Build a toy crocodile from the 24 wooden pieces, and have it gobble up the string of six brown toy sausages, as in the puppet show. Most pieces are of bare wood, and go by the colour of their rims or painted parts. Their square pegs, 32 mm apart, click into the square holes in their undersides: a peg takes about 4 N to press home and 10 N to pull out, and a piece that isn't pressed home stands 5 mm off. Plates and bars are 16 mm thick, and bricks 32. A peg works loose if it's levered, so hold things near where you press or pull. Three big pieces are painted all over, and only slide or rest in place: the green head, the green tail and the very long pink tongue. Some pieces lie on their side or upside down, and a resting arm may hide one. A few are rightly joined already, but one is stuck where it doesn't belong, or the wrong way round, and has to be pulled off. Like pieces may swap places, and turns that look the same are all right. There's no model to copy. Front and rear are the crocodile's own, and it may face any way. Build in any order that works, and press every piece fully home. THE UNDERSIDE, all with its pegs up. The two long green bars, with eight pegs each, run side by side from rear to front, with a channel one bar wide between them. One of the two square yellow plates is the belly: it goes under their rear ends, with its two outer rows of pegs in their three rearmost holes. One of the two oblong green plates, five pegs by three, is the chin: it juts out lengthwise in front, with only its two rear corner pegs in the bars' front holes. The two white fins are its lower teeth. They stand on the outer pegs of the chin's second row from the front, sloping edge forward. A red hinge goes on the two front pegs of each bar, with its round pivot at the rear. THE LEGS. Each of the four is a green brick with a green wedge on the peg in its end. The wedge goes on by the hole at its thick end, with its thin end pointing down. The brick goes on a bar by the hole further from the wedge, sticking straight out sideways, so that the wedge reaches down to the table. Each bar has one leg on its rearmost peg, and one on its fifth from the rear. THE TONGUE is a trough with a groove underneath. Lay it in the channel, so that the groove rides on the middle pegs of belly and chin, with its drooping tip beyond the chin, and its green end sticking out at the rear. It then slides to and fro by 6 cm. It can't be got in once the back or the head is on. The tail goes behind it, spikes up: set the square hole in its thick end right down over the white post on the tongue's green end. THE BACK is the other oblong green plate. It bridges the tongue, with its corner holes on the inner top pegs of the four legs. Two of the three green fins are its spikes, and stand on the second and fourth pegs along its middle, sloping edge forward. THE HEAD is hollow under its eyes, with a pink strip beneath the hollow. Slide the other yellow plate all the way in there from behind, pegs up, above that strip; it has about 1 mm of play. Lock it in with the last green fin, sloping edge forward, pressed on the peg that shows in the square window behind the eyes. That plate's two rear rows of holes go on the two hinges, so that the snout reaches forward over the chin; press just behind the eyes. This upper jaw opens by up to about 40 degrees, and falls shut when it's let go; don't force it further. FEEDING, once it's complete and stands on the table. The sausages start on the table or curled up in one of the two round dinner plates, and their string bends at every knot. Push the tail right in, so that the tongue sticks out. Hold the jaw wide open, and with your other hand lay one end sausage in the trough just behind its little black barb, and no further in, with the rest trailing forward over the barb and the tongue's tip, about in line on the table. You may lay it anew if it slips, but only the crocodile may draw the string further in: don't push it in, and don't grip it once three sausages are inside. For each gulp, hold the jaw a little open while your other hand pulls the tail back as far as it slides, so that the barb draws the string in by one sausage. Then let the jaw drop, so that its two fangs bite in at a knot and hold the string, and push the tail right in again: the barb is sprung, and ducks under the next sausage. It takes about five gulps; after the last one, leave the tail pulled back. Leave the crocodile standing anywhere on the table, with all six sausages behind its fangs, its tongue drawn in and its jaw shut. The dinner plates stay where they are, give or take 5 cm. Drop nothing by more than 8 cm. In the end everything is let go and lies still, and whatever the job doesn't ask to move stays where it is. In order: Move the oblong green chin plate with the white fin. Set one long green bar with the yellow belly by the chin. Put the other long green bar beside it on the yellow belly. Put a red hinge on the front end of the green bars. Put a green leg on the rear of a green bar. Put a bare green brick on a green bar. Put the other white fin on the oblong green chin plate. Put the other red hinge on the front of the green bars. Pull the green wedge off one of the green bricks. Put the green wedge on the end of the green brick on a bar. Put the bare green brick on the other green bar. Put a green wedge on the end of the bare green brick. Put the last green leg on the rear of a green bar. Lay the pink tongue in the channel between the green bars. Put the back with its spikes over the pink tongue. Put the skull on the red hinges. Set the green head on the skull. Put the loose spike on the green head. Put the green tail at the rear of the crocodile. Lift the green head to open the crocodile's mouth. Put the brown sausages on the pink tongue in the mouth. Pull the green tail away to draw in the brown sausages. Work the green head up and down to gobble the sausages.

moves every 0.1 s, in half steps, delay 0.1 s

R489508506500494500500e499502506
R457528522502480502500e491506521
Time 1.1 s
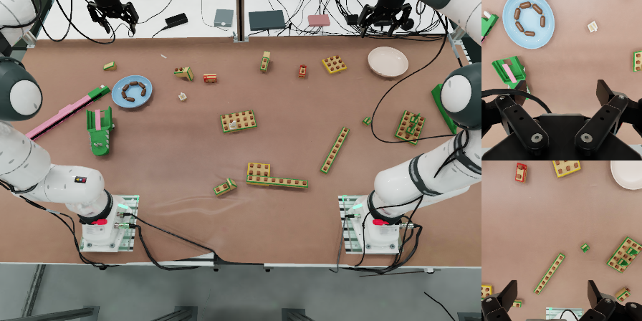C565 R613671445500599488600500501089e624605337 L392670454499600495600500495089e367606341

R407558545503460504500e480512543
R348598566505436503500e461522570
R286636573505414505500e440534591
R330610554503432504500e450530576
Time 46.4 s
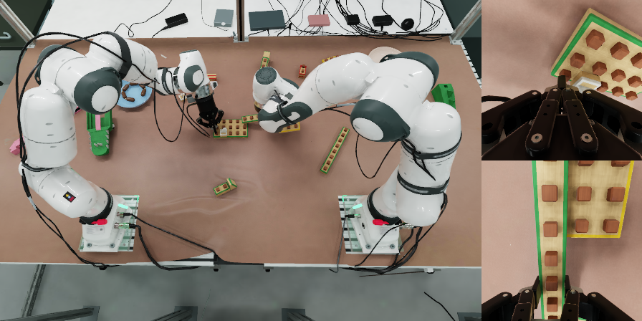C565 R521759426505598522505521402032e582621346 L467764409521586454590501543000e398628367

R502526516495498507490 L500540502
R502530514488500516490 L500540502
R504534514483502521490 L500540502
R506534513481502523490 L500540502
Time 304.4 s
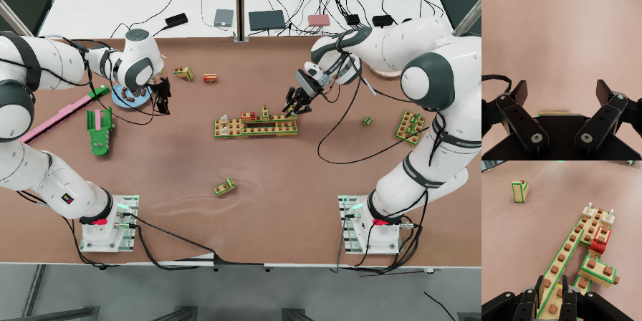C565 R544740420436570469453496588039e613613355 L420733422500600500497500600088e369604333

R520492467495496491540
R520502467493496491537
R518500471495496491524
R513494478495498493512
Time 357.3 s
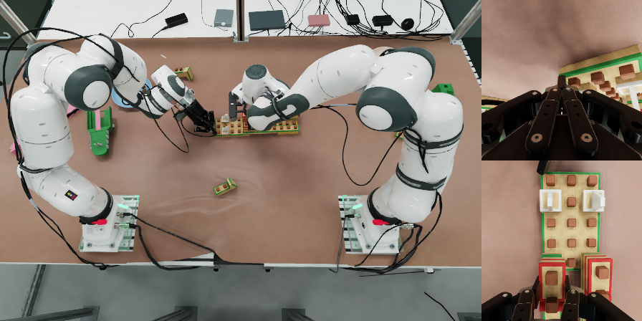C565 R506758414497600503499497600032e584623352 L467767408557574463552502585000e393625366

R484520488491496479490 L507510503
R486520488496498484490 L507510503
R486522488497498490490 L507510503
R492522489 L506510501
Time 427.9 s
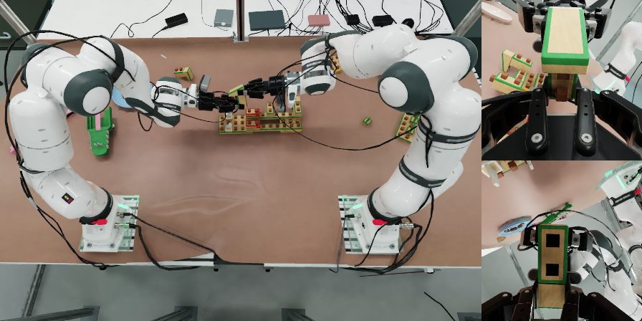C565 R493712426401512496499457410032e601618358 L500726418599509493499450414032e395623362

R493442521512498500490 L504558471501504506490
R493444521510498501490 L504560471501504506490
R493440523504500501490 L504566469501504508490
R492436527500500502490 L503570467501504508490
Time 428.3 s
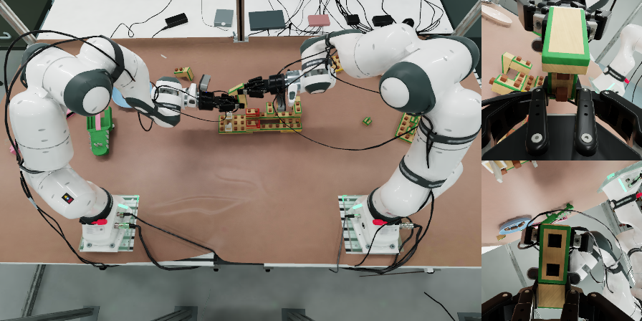C565 R493712426401513496499460408032e601617358 L500725419599508494498450414032e395623362

R492434527496500503490 L503574465501506508490
R490430530 L505578463501506508490
R490426532 L505582461501506510490
R490428530 L505582461501506510490
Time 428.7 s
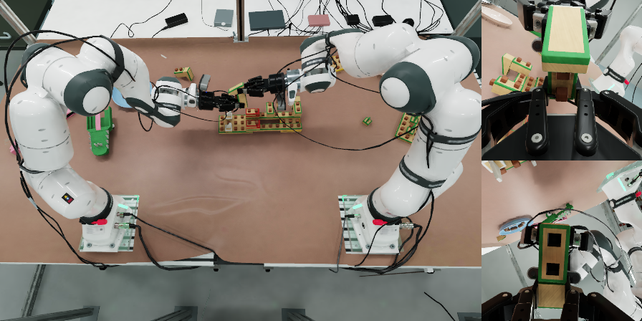C565 R493708428401512496499459409032e602617357 L500727417599508493498449414032e395624362

R496450517 L502564473503504508490
R500480498 L499542490505502505490
R499496490 L498528498505500503490
R499500490497498496490 L498522500505500503490
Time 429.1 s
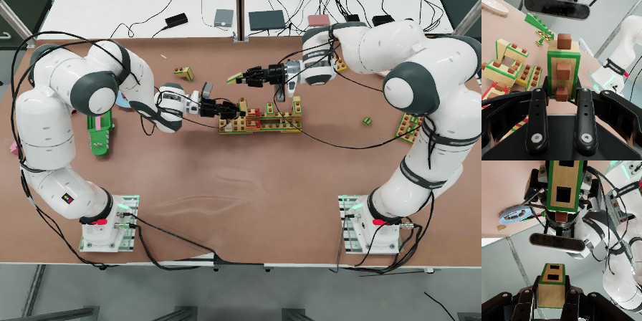C565 R492702432401510497499460408032e603616356 L501732414599510491498448414032e397626364

R499500490497498496490 L498522502
R499500490497498496490 L498518502
R499500490 L500514502
R499498490 L500506502
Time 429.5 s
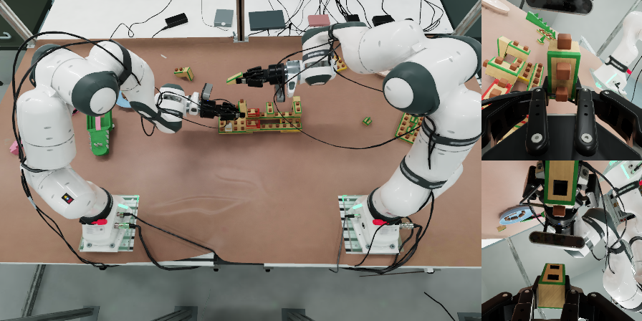C565 R492703431401511497498458409032e603616356 L500735413599511492498450414032e398626364

R501498494 L503502504
R503498495 L503498504
R504498499 L503498504
R504500499
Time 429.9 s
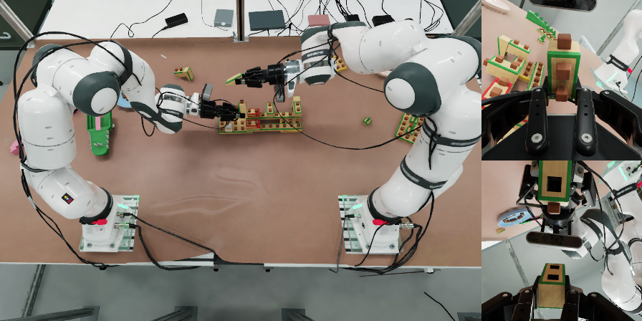C565 R491702431401512496499459409032e603616356 L501735414599511491498450413032e398626364

R504502499
R504502499
hold
hold
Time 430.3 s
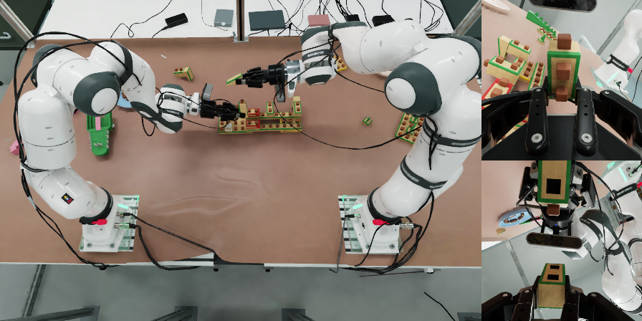C565 R492702431401512496498458409032e603615356 L501735414599512491498450413032e398626364

hold
hold
L497474492506506511490
L494450483511512523490
L490442469517520534490
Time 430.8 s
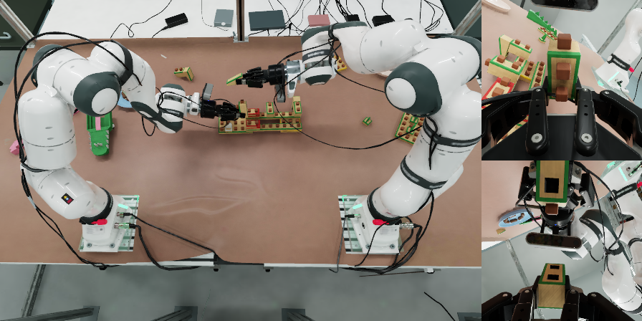C565 R492702430401512496499458409032e603615356 L501735414598515491499452412032e397625362

L484436458520524542490
L477442453522524543490
L471456450525524545490
L466472446525524545490
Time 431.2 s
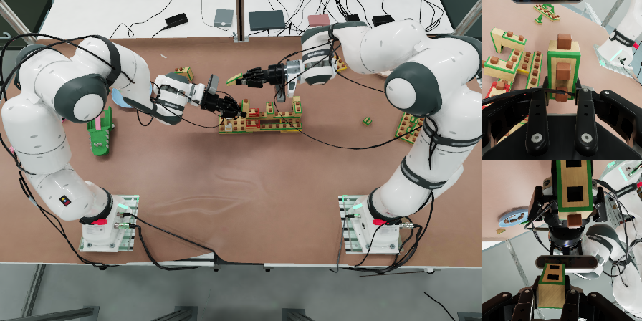C565 R492702430401512496499458409032e603615355 L501729410591537483498462407032e395618354

L462482447523524545490
L460488447523524545490
L460488449523524545490
L461490451525524545490
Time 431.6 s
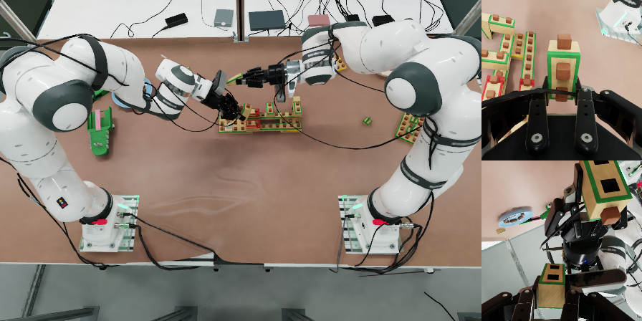C565 R492702430401512496499458409032e603615355 L499728404577559478493473404032e392613346

L461488453525524545490
L461490453525524545490
L459490455525522545490
L460490457524522543490
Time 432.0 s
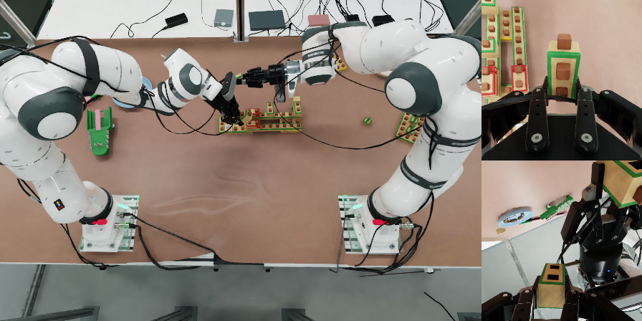C565 R492702430401512496499458409032e603615355 L497728398558578477486482403032e391611341

L460492459524522543490
L458492462526522543490
L461492465526522543490
L463494465526522543490
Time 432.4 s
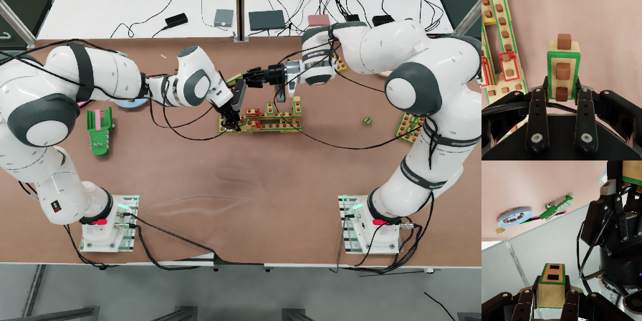C565 R492702430401512496499458409032e603615356 L494729392536592483477491403032e390610337

L465494465524524543490
L465496469525524545490
L468498472525522545490
L468504476527522545490
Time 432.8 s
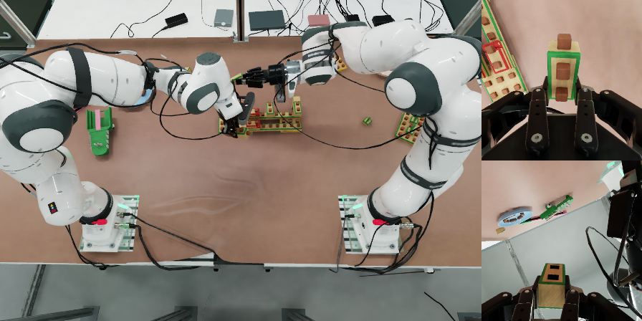C565 R492702430401512496499459409032e603615356 L491730385514599491466496406032e391610335

L473512480527522547490
L475528483527522547490
L480542487527522547490
L485566496523518537490
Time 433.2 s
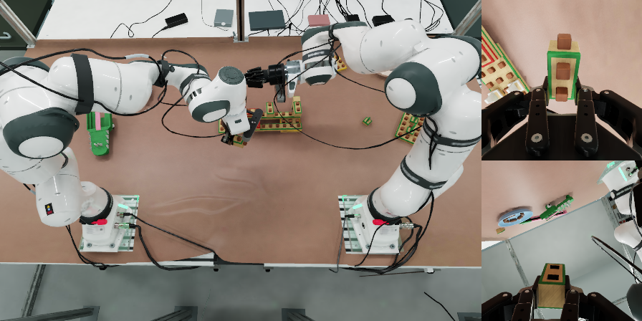C565 R492702430401512496499459409032e603615356 L487733379491600503456499410032e396611333

L490584503518514530490
L492590511515510522490
L492566517510506517490
L497554523509504509490
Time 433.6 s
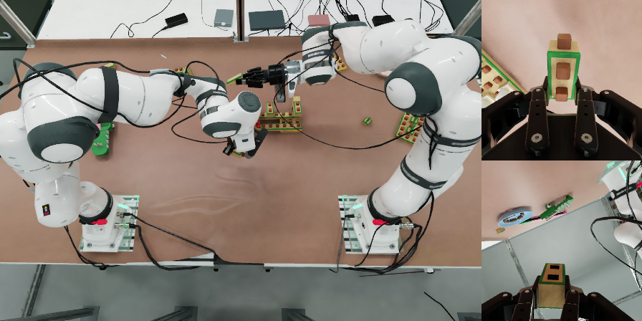C565 R492702430401512496499459409032e603615356 L486746376479597509451497413032e404616333

L499542524509502505490
L499536522508502503490
L499532520508500501490
L499528520508502501490
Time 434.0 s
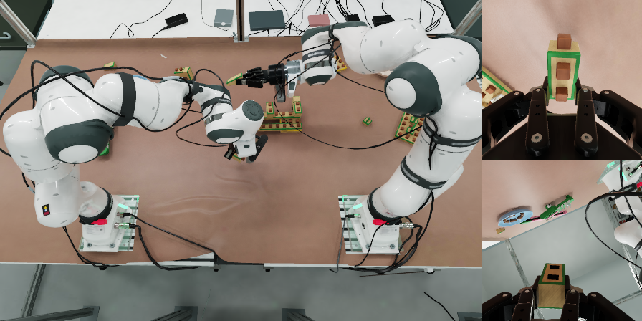C565 R492702430401512496499459409032e603615356 L486753377478597509450497413032e408619334

L497522521508502501490
L497520519506502501490
L496516517507502503490
L496516517507502503490
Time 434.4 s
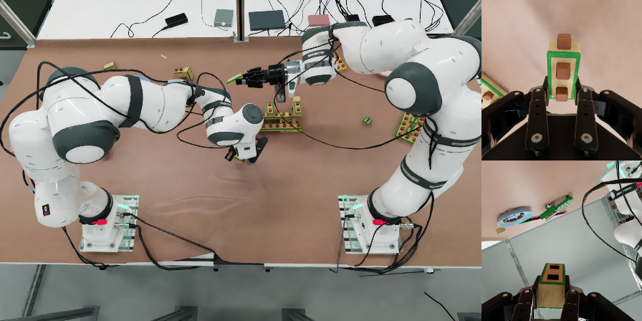C565 R492702430401512496499459409032e603615356 L486756377478597510450497413032e410620335

L496516517506502501490
L499512518508502501490
L499508518508500501490
L496502517506500501490
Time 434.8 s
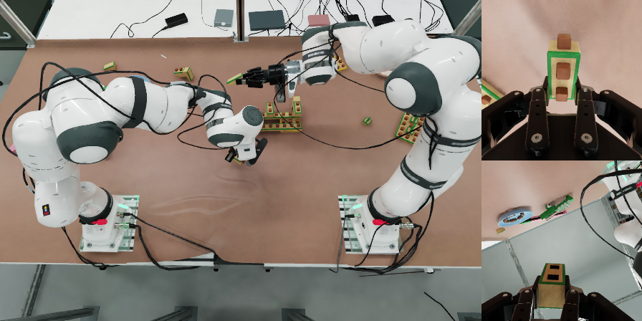C565 R492702430401512496499459409032e603615356 L486759377478597510450498413032e411621335

L496498517506502501490
L496496517506502501490
L496496517506502501490
L498498512
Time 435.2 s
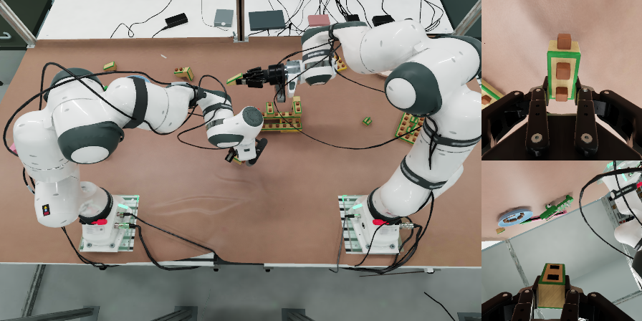C565 R492702430401512496499459409032e603615356 L486759378478597511450499413032e412621335

L497498508
L499498504
hold
hold
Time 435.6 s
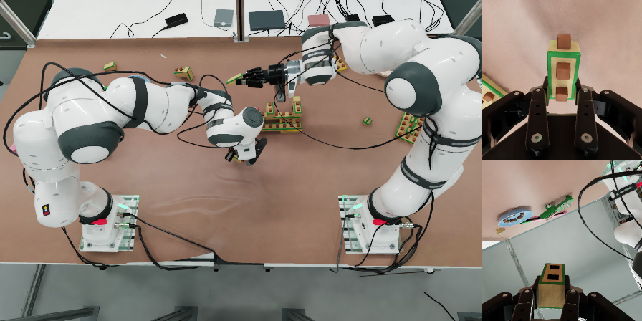C565 R492702430401512496499459409032e603615356 L486759379478597513450500414032e412622336

L500518500
L500538500
L498556500
L498568500
L496560501
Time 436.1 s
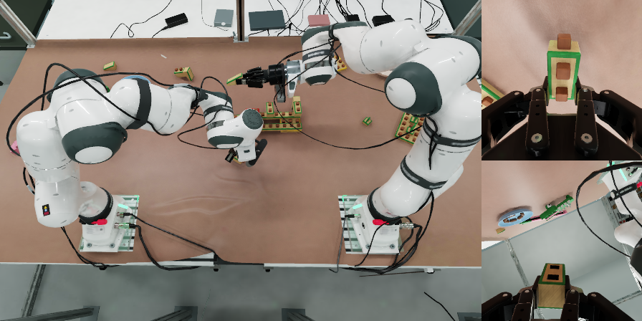C565 R492702430401512496499459409032e603615356 L486764379478597513450500414032e414623336

L498544500
L500528500
L502518502
L502512502
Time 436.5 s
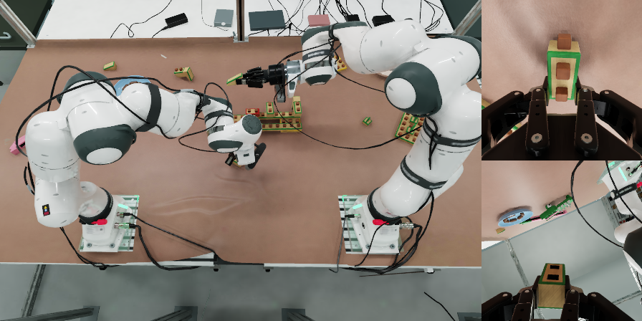C565 R492702430401512496499459409032e603615356 L485769379478597512450500414032e416626337

L502512502
L502510502500500500525
L502508502500500500525
L504496499500500500525
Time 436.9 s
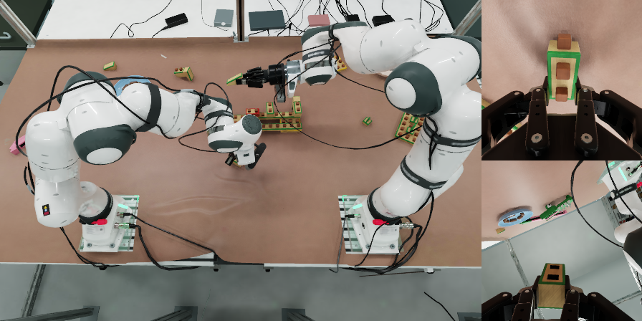C565 R492702430401512496499459409032e603615356 L485769379478597513450500414039e416626337

L508484497500500502518
L509462495500500502506
L511444490
L506408487
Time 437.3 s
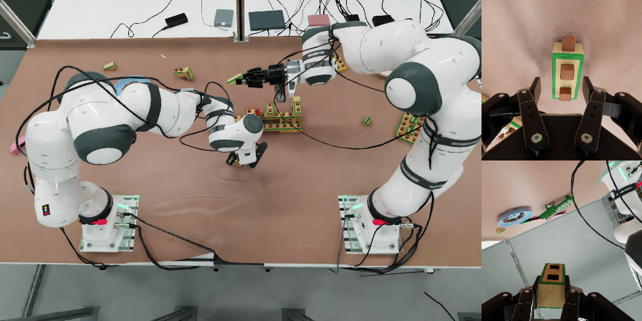C565 R492702430401512496499459409032e603615356 L488767380478597513450500414057e416625336

L504378485
L496396484
L490426485
L486464486
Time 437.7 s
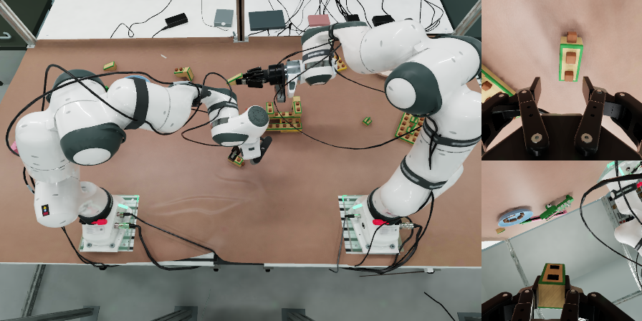C565 R492702430401512496499459409032e603615356 L490753379478597514450502413057e412622335

L482490486
L482502486
L484502486
L490498489
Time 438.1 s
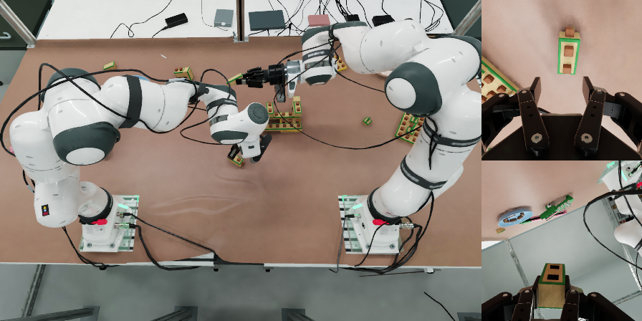C565 R492702430401512496499459409032e603615356 L489752379477596514450501413057e411620334

L495494491
L499492494
L499492494
L499494496
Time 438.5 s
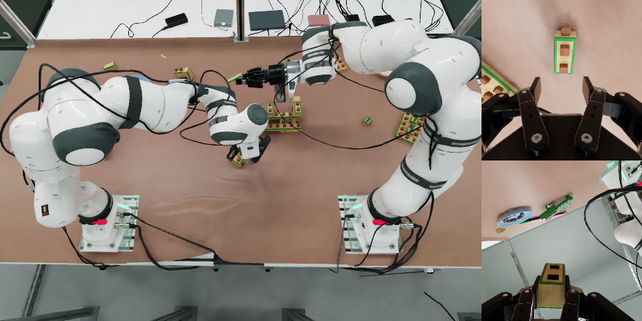C565 R492702430401512496499459409032e603615356 L488752378477596513449500414057e410620334

L499496496
hold
hold
hold
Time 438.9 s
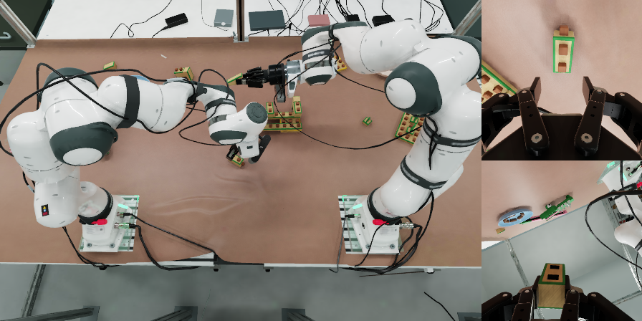C565 R492702430401512496499459409032e603615356 L488751378477597513450499414057e410620334

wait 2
Re500500500
R500502498504498497490e500500500
R499506496510494497490e498502500
R499510492518492495490e498502502
R499514490523488493490e496502503
R498518486531486492490e496502503
R498520486537482491490e495504505
